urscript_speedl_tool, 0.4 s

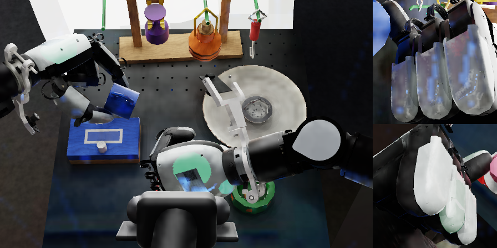R -8 698 328, -17 86 48, 95 0 32, 13, tips 22 88 74, 26 52 80, 22 75 6, 41 72 -3, 58 70 -12. L -124 688 426, 87 38 -30, 34 -3 94, 44, tips 27 -106 79, 29 -39 86, 13 -78 8, 31 -76 -3, 47 -74 -13. Camera 859, -1 87 48, 100 1 0

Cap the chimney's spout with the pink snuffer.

speedl(in_tool([-0.003, -0.003, 0.003, 0.01, -0.01, 0.00]), a=5) # right
rq_move(255) # right
set_thumb([0.000, 0.000, 0.000]) # right
set_index([0.000, 0.000, 0.000]) # right
set_middle([0.000, 0.000, 0.000]) # right
set_ring([0.000, 0.000, 0.000]) # right
set_little([0.000, 0.000, 0.000]) # right
speedl(in_tool([0.047, 0.074, -0.049, -0.34, -0.41, -0.42]), a=5) # left
rq_move(171) # left
set_thumb([0.000, 0.000, 0.000]) # left
set_index([0.000, 0.000, 0.000]) # left
set_middle([0.000, 0.000, 0.000]) # left
set_ring([0.000, 0.000, 0.000]) # left
set_little([0.000, 0.000, 0.000]) # left
